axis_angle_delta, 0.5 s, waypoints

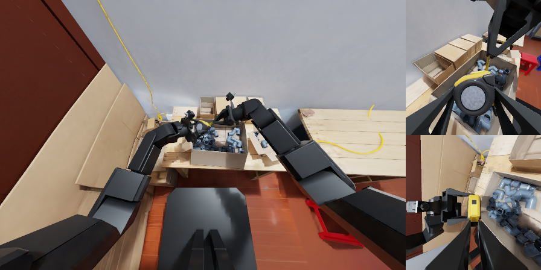R 536 -36 239, 5 81 -58, 31 -56 -77, 13. L 533 36 197, 45 -79 -41, -86 -51 3, 67. Base. Camera 217 24 670, 50 0 -87, 0 -100 0

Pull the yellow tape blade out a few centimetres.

right position: 0.4 -0.6 0.4; rotation: -0.21 -0.73 -0.65 0.7; gripper: 0.0
left position: 0.1 0.2 -0.1; rotation: 0.79 0.44 0.44 0.4; gripper: 4.5
base: 0.0 0.0 0.0
